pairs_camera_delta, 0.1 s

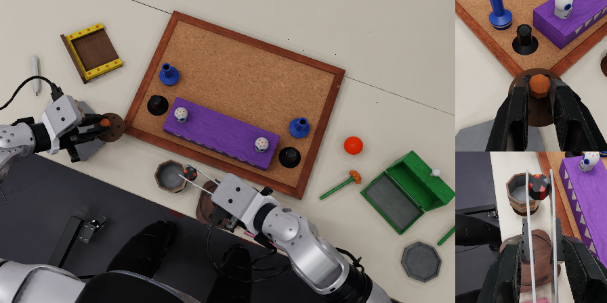R -9 73 720, -62 -27 74, 54 -83 16, 31. L -234 -52 786, 72 -24 65, 47 86 -21, 17. Camera 849, 0 -22 -97

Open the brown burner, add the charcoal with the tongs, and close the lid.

R: position x=-16 y=-6 z=+6 rotation rx=-3.8 ry=+3.7 rz=-5.4 grip=-13 | L: position x=+0 y=+0 z=+0 rotation rx=-0.1 ry=+0.0 rz=-0.1 grip=-17
